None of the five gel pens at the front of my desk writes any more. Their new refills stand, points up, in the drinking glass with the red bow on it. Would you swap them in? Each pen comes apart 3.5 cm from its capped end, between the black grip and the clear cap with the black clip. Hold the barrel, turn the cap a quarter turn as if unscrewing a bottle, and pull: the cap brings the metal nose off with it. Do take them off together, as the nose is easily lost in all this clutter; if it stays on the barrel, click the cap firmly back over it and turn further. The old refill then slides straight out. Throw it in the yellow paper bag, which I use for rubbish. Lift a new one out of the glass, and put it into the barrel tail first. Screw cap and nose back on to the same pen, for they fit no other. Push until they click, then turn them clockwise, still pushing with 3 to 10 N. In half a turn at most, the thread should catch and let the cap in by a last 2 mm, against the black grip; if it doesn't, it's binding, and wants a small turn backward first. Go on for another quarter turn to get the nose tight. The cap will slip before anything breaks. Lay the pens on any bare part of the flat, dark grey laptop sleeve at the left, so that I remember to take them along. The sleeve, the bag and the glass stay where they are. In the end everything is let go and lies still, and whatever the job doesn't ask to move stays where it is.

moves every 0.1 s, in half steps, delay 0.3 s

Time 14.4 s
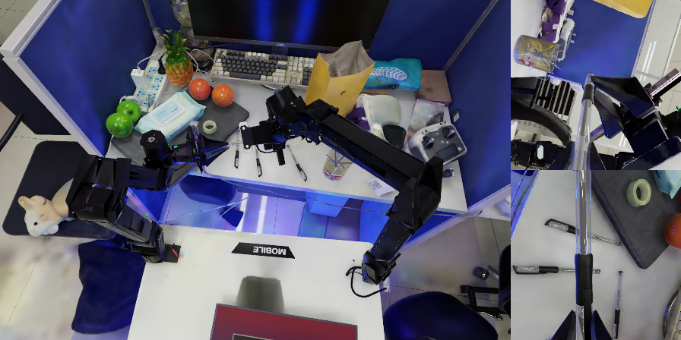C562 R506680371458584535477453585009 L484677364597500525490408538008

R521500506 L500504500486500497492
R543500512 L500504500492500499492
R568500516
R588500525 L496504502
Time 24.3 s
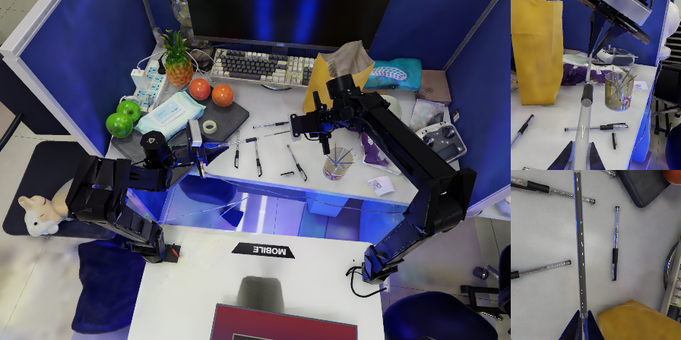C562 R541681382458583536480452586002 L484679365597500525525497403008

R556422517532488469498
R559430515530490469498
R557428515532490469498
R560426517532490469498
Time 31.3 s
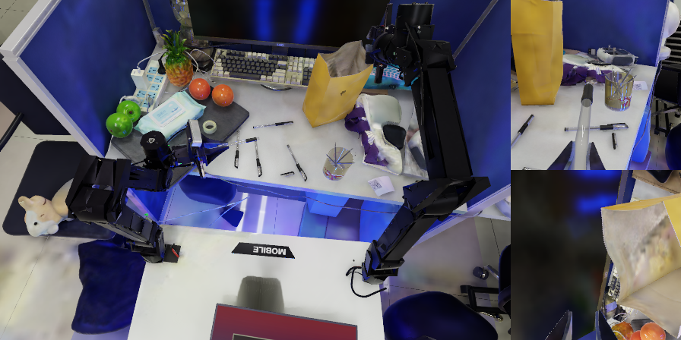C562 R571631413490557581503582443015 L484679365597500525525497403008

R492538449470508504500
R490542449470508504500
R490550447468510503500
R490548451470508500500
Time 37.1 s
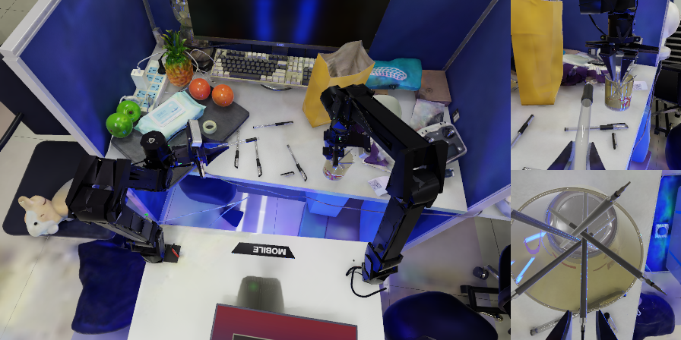C562 R558701371499600499488499401015 L484679365597500525525497403008

hold
R500498500
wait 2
R504498502
R504498502500500500485
R502500502500498500485
R502500500500498500494
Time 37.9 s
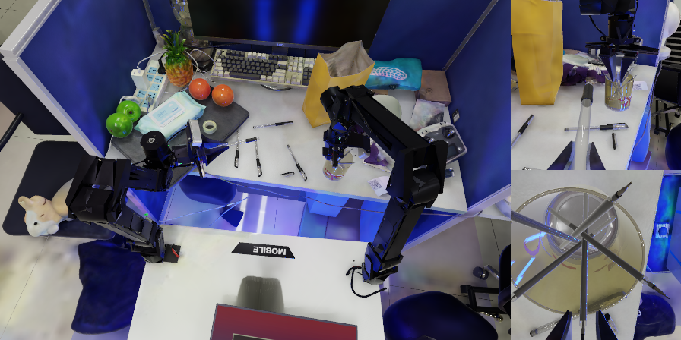C562 R558701371499600499488499401015 L484679365597500525525497403008

hold
hold
hold
hold
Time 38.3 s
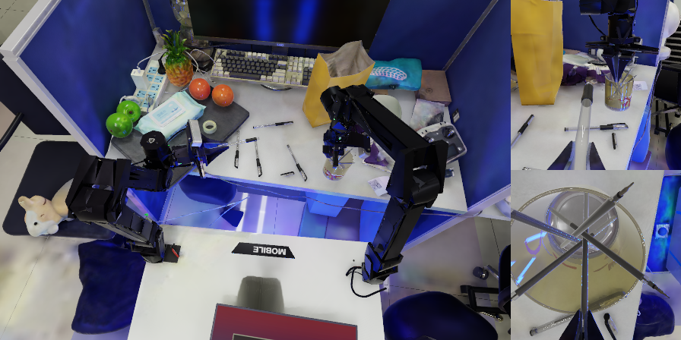C562 R558701371499600499488499401001 L484679365597500525525497403008

hold
R494480500
R488462501
R470442502
R454434502
R453428496502502502499
R461426489508502501499
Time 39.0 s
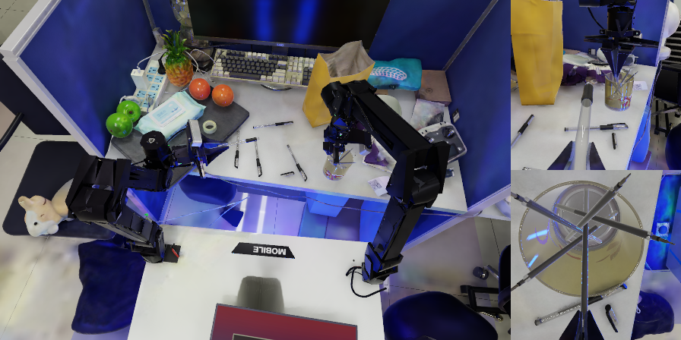C562 R557696372499600500489500401001 L484679365597500525525497403008

R482426479519504506499
R498426474531502509499
R505428484534500517499
R500436498530496524499
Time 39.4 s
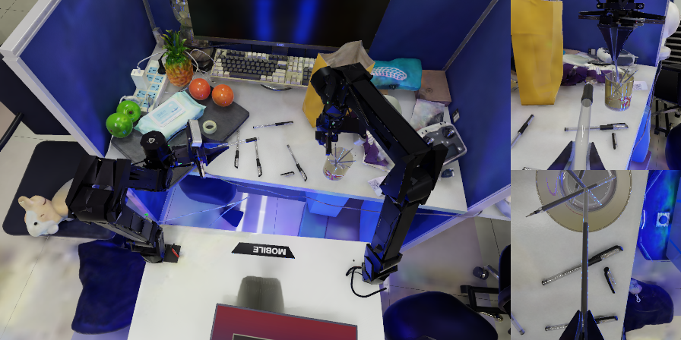C562 R549683372497600504489503401001 L484679365597500525525497403008

R491448509523490530499
R489456515517486533499
R487466515512486529499
R487474513508488523499
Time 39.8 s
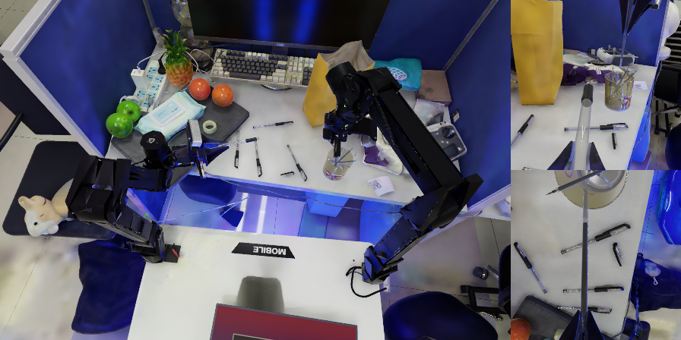C562 R550668369484596523488521403001 L484679365597500525525497403008

R489484509520450500499
R490490505533410481499
R492494505542386470499
R492494505543378466499
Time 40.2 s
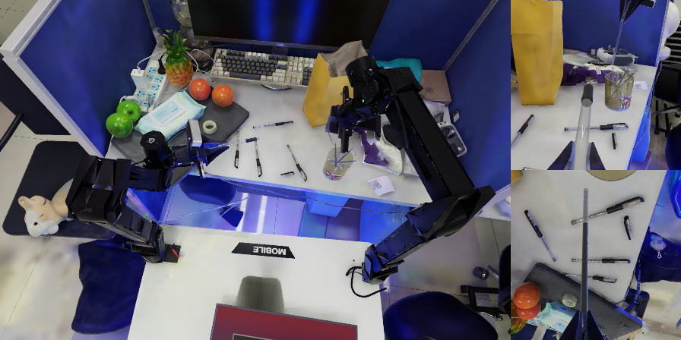C562 R549664371469592525498526403001 L484679365597500525525497403008

R492494505545376466499
R494496504543376466499
R494496504543378464499
R494496504543378464499
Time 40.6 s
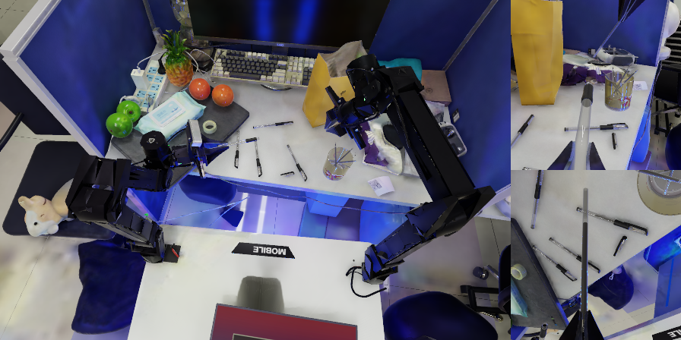C562 R548664370469592525558539428001 L484679365597500525525497403008

R494496504543376464499
R494498504543376464499
R494498502543376464499
R494496502543376464499
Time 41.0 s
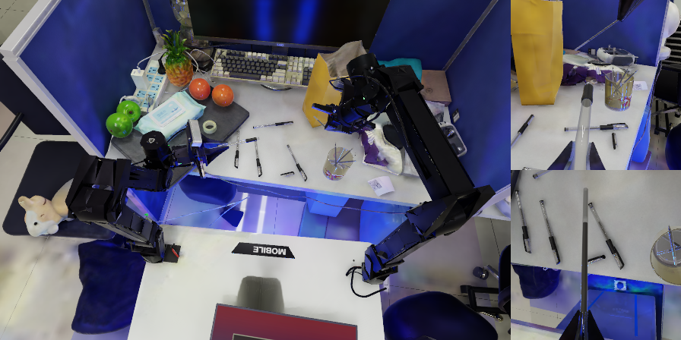C562 R548664370470592524595532498001 L484679365597500525525497403008

R494496502545376464499
R494496502543376466499
R494496502543376466499
R492496503543378466499
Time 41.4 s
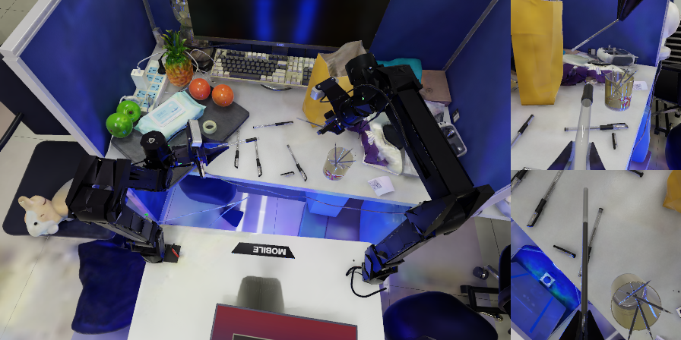C562 R548664369471593524571504570001 L484679365597500525525497403008

R489498507533416483499
R485502511522454500499
R477508516517472515499
R474510520516474523499
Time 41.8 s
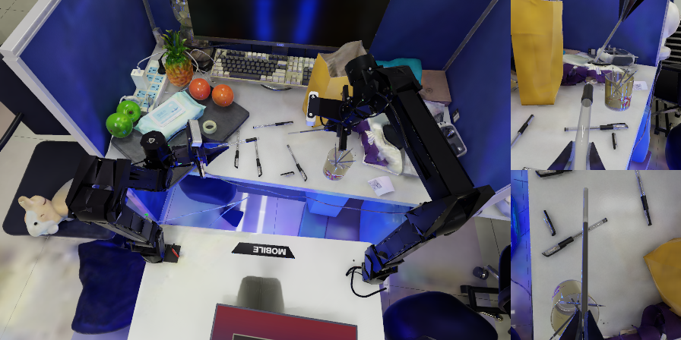C562 R549665369472593525506476597001 L484679365597500525525497403008

R468510525518472527499
R466510525518472529499
R460506521518474527499
R459502517516478523499
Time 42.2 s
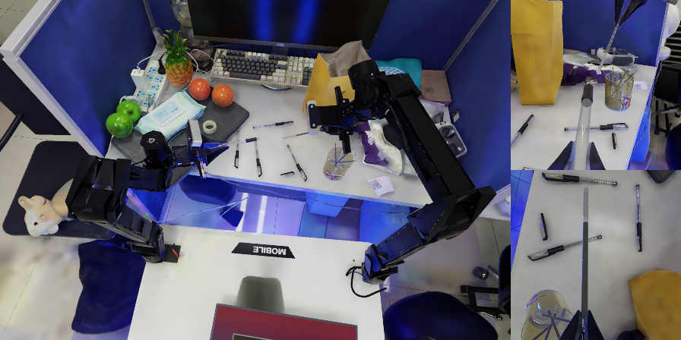C562 R547668371462589526489467594001 L484679365597500525525497403008

R463500513514480519499
R475498508509488513499
R476496504507492509499
R474496502505494508499
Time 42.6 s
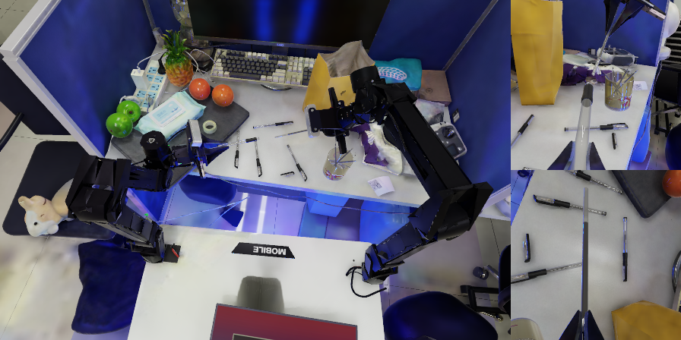C562 R541671374446580527480457588001 L484679365597500525525497403008

R472494500505494508499
R472494498503494508499
R474494498503496508499
R476494498503498508499
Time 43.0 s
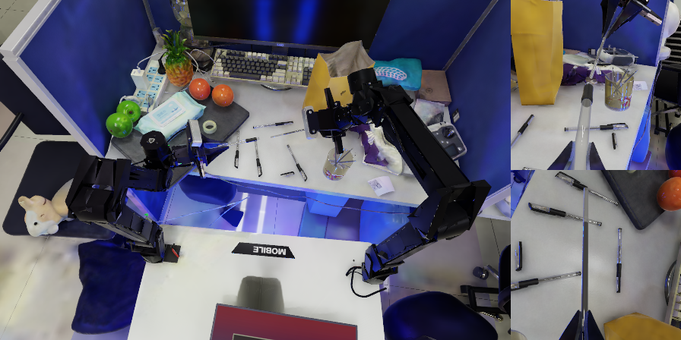C562 R539672375444578527479455587001 L484679365597500525525497403008

R482494499501498508499
R488492501502498506499
R490490501502498506499
R490490501502498506499
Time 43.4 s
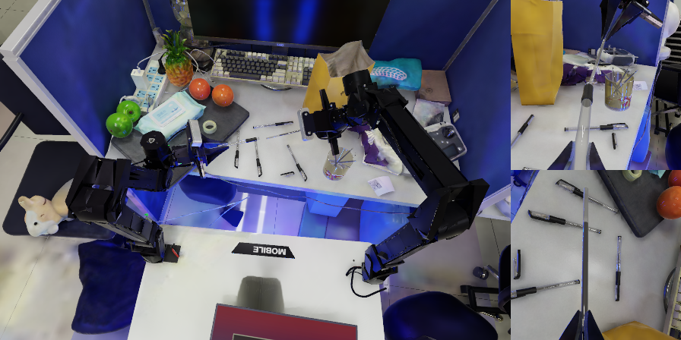C562 R537673374443577527478454586001 L484679365597500525525497403008

R490492501500498506499
R490492501500498506499
R492492501
R494494500
R496496500
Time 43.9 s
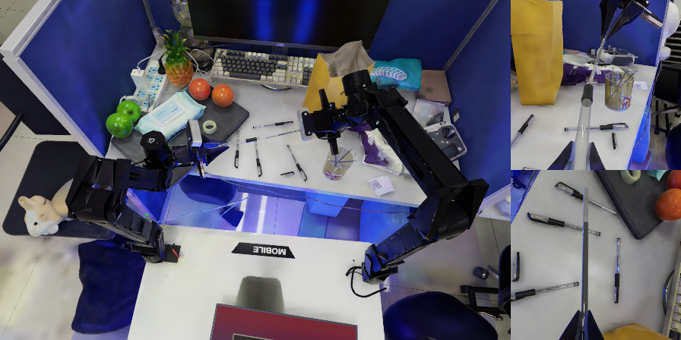C562 R536672374441577527478453586001 L484679365597500525525497403008

hold
hold
hold
hold
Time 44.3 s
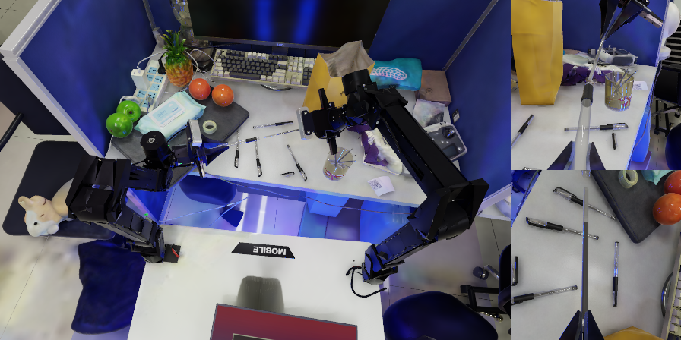C562 R535671374440576527479453586001 L484679365597500525525497403008

hold
R494502499
R490502499
R488502497
R488504497
R490506497
R498506500
R504506502
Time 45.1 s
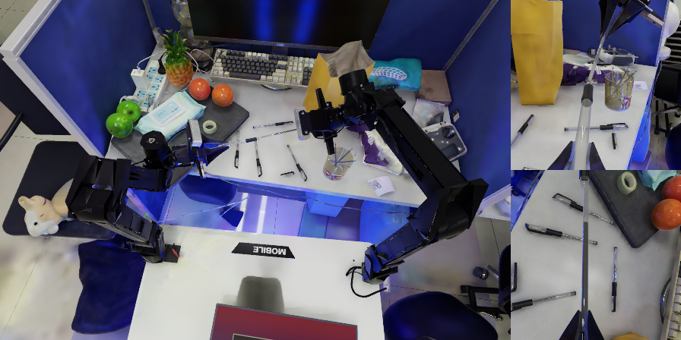C562 R532671374439575526478453585001 L484679365597500525525497403008

R504504502
R504504502
R504504502
R504504500
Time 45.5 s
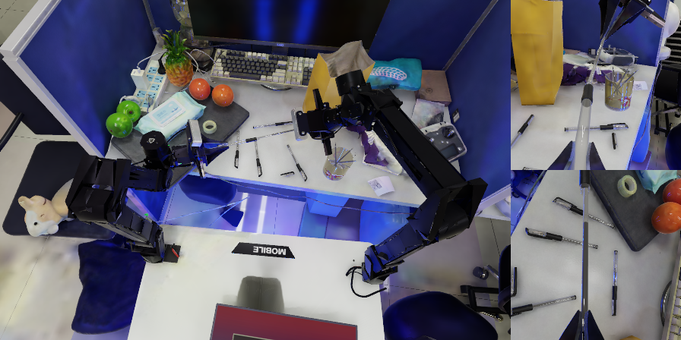C562 R531671373439575526478453585001 L484679365597500525525497403008

R502504500
hold
hold
hold
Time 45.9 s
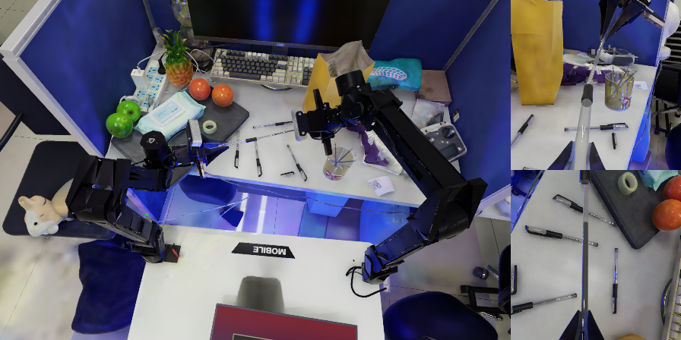C562 R532672373440576526478453586001 L484679365597500525525497403008

R498500498
R494502499
R492502499
R490500499
R494498497
R498496496
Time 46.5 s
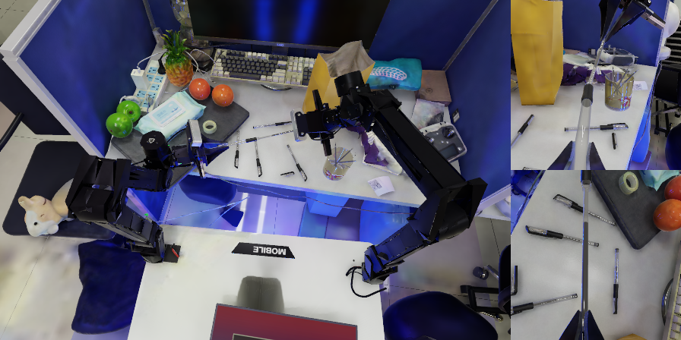C562 R531672373440576526478453586001 L484679365597500525525497403008

R500494496
R500494496
R498496496
R496498498
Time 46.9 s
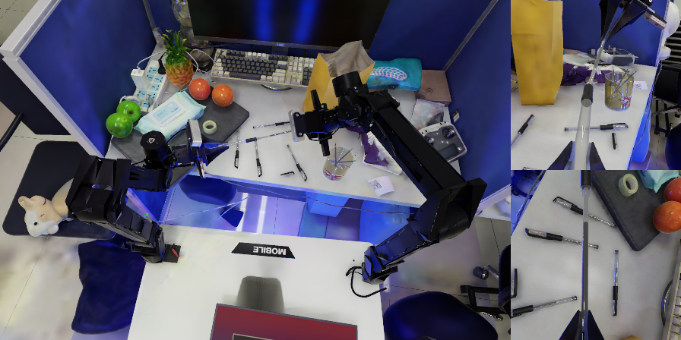C562 R530672373440576527478453585001 L484679365597500525525497403008

R496498498
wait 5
R496500500500498504499
R496504500499496508499
R494512504497490516499
R493518509494486523499
R491522511494482527499
R489522511496482526499
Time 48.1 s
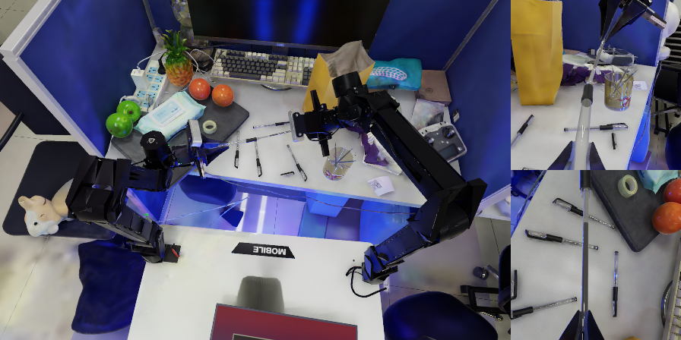C562 R530672373438574525479453586001 L484679365597500525525497403008

R487522509496482526499
R483522509496484526499
R480518506496486522499
R476516504498488518499
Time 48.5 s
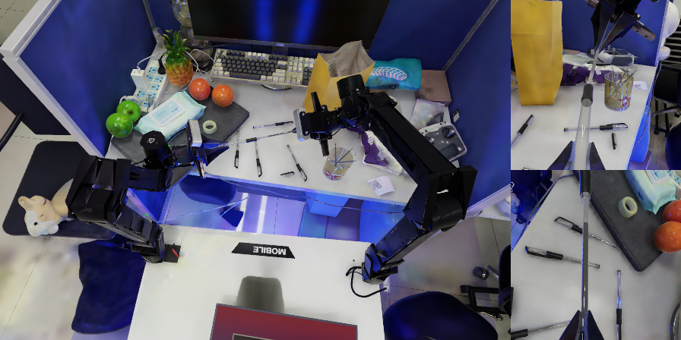C562 R528677375425564516479454586001 L484679365597500525525497403008

R463508495499492510499
R453502490500496506499
R438500483
R436500483
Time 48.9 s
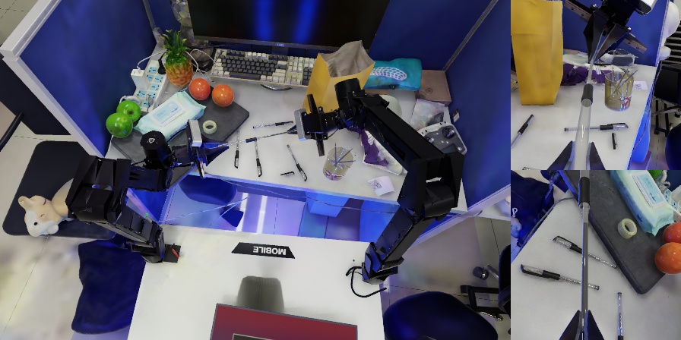C562 R524680376417556509478453585001 L484679365597500525525497403008

R443500487
R455500492
R474500496
R484502499
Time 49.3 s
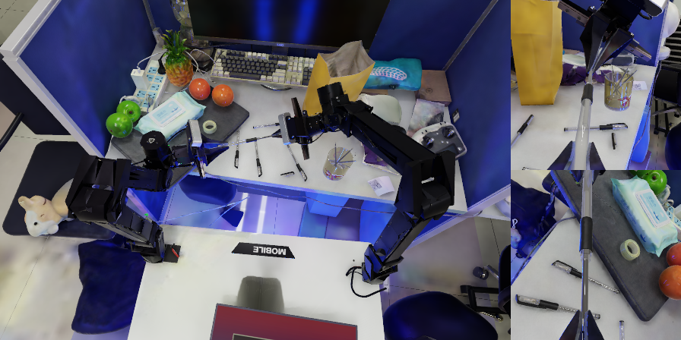C562 R512680372416554508477453585001 L484679365597500525525497403008

R494502502
hold
R502502502502502500514
R502502504502502500514
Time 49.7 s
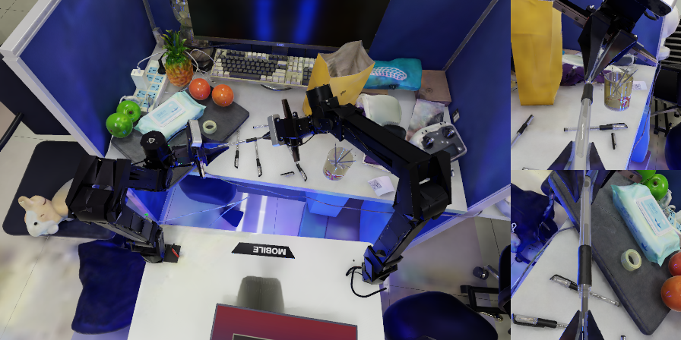C562 R507679371417555508477453585001 L484679365597500525525497403008

R502502502502502498510
hold
hold
hold
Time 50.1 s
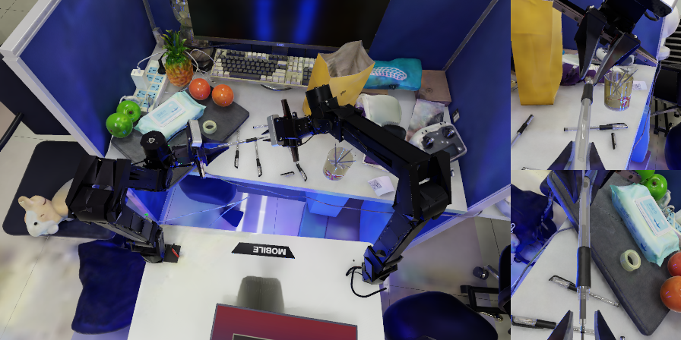C562 R507680372417555509478453585014 L484679365597500525525497403008

hold
R525502506
R549502512
R569508504493502491509
R573512490488502481509
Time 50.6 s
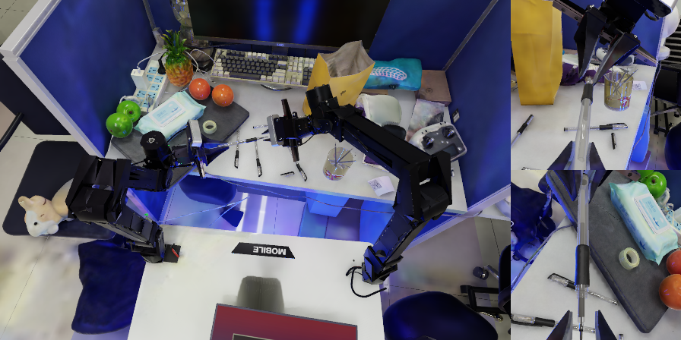C562 R508680372417555509478453585014 L484679365597500525525497403008

R553510486489500483506
R546516478486502475500
R548522474483504469500
R550536472481506461500 L500500500459500489492
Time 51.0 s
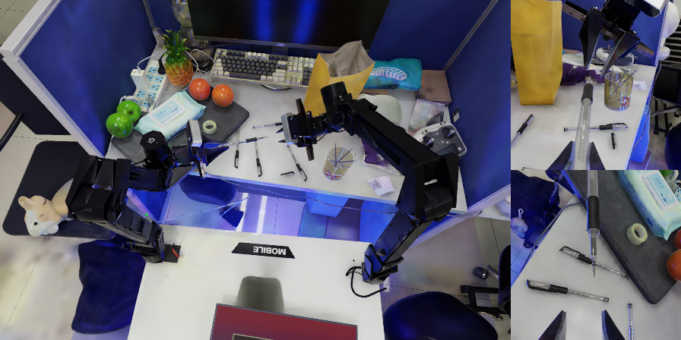C562 R520681373422561509477458588022 L484679365597500525525497403008

R548544472479508460500 L500500500418500479492
R538558479479508460500 L500500500389500471492
R529572482477508460500 L500498500383500470492
R517552489484506475500 L500498500422500480492
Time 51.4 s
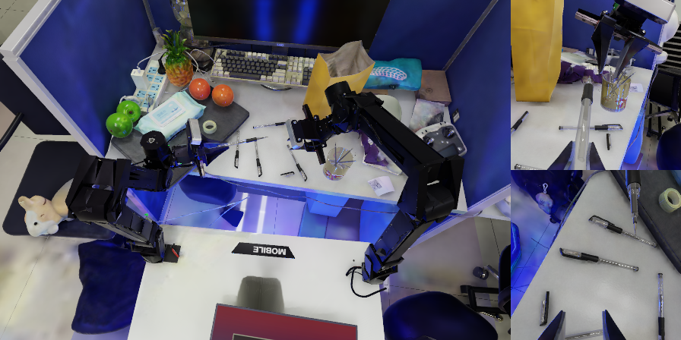C562 R528685368435576504473472592023 L484679365597500525525483405008

R510544495488506481500 L500498500438500483492
R504544498489504483500 L500498500445500485492
R504552498488504481500 L500498500447500484492
R504542498491504483500 L500498500453500488492
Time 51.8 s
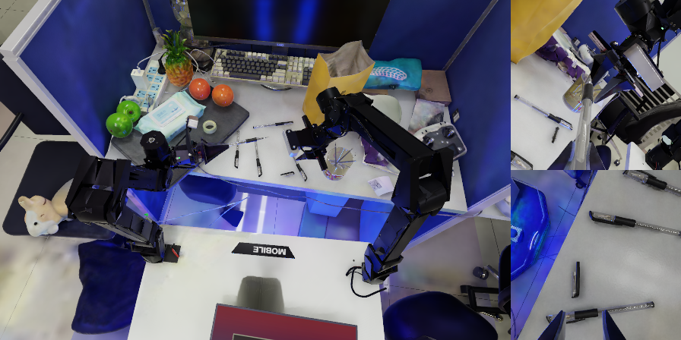C562 R533695366453588498473488595023 L484679364597500525517427434008

R504530500493504487500 L500498500465500491492
R502526500493502491500 L500500500463500491492
R502522500493502493500 L500498500463500489492
R502522500495502492500 L500498500461500489492
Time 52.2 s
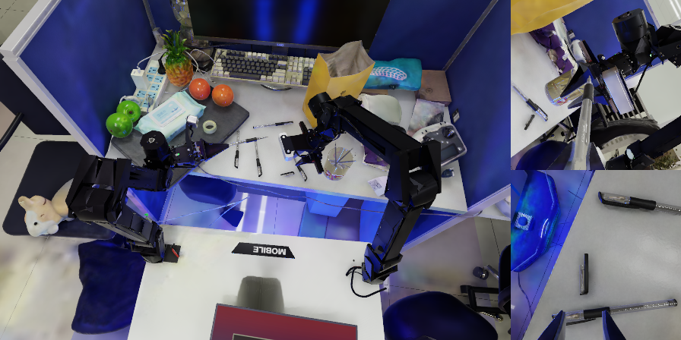C562 R534703365462592493474496596023 L484678364597500525511410458008

R502520498495502492500 L500498502465500491492
R502520500495502492500 L500500500465500491492
R502520498495502492500 L500500502465500491492
R502514500496502494500 L500498502473500492492
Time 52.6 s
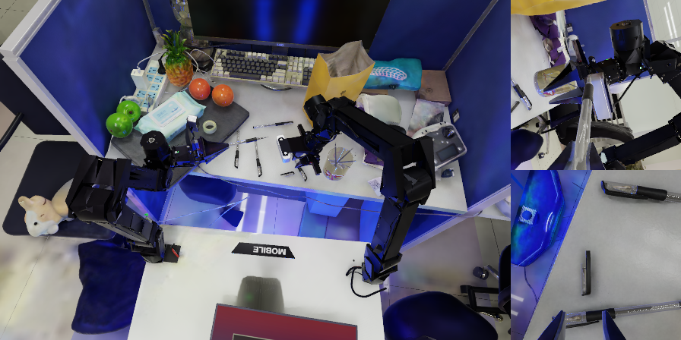C562 R534706365466594492474499597023 L484678364597500525506403477008

R500508500 L500498500445500485492
R502506500 L498496500412500477492
R502504498 L498498502389500471492
R502504498 L500498502383500470492
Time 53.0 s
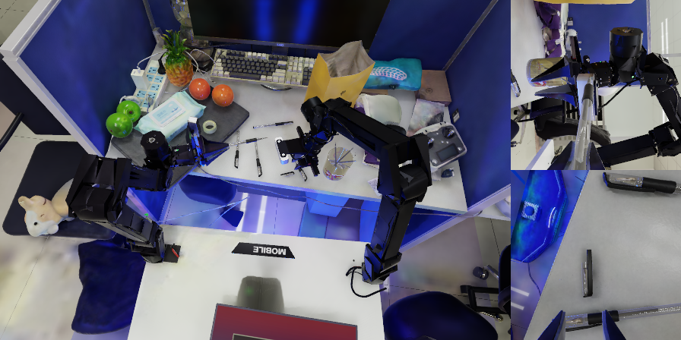C562 R534709365469595490475502597023 L484678364597500526499400504008

R502504498 L500498502424500480492
R502502498 L500498500467500491492
L500498500492500497492
hold
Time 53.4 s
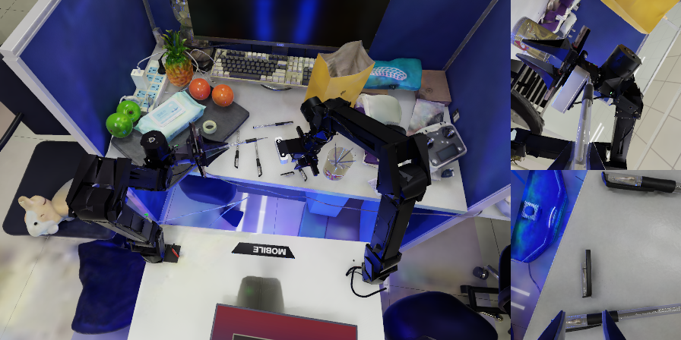C562 R534709365469595490476502597023 L484677365597501526485419557008

hold
hold
hold
R496522498
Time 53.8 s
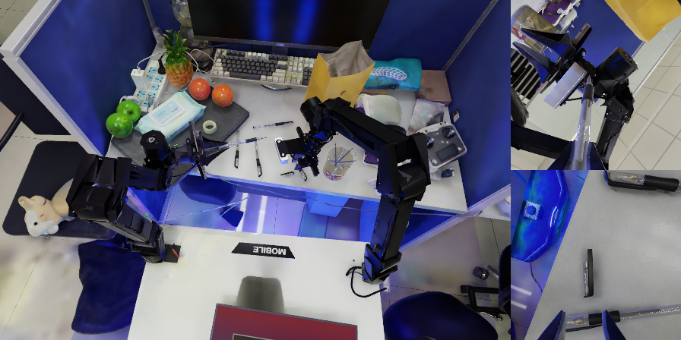C562 R534709365469595490476503597023 L484677365597500526483425564008

R490542499500498500500
R482562498
R478566498
R482552499
R486534501
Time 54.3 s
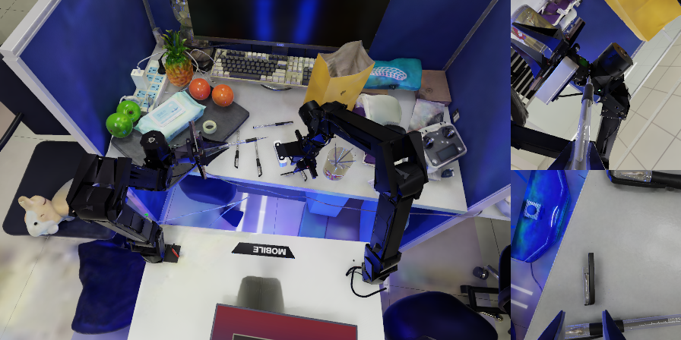C562 R533715364470595488475504597023 L484677365597500526483425564008

R492516503
R494506500
R498502500500498500476
R498502498500498500476
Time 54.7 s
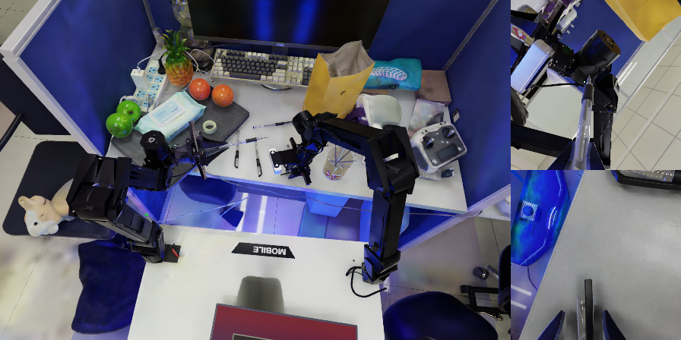C562 R530723364470595489475503597023 L484677365597500526483425564008

R500502498500498500488
R500500498500500500491
R500500498500500500491
R500502498500500500491
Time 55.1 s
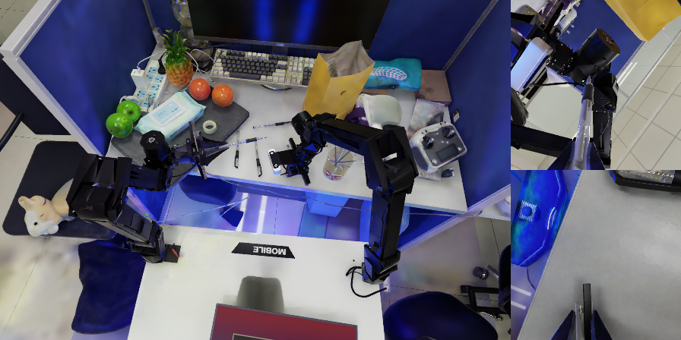C562 R530723364470595489475503597009 L484677365597500526483425564008

R506480501502498502491
R510460503
R510430503514500505491
R507410507527502510491
R500410506537502511491
R495422508539502511491
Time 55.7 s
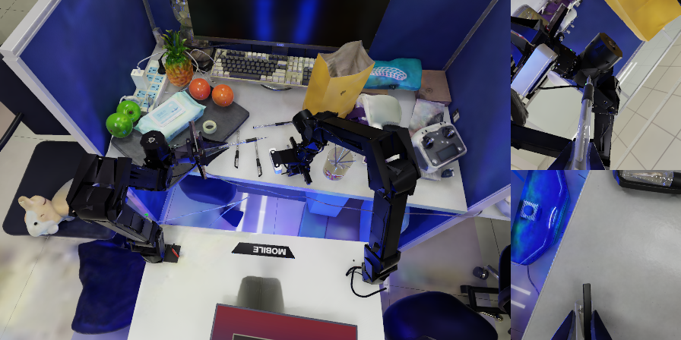C562 R531717364469595491474501597009 L484677365597500526483425564008

R491426509539502511491
R489424513539502513491
R484416521539502513491
R478410530539502513491
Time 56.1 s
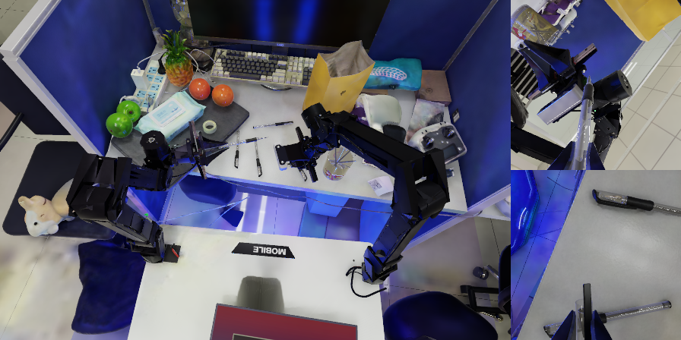C562 R531704364464593510474480595009 L484677365597500526483425564008

R464414549527502510491
R453418568517502507491
R460450549506502503491
R477484516
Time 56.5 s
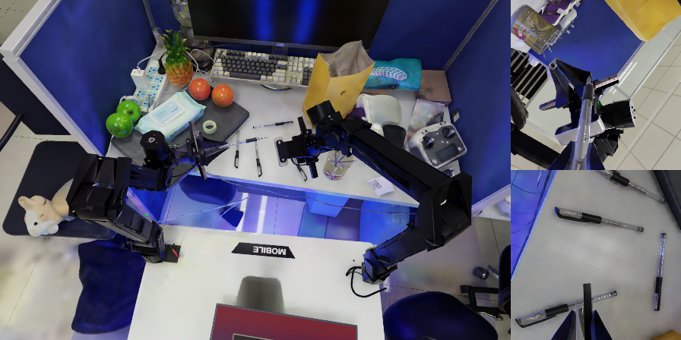C562 R528690368457585530476457587009 L484677365597500526483425564008

R486496501
R484492505
R485488509
R485490507
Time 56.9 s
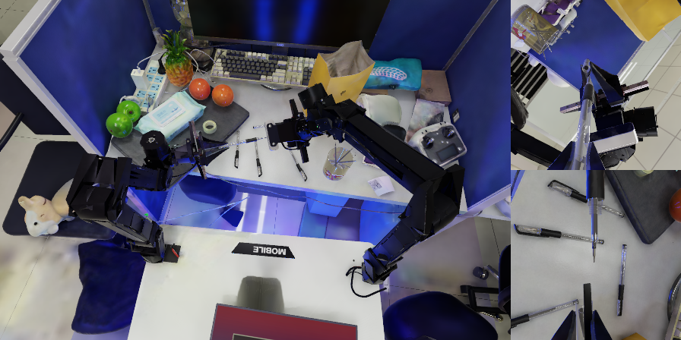C562 R521682374456583533477454585009 L484677365597500526483425564008

R489492507
R493492507
R499492506
R499492506
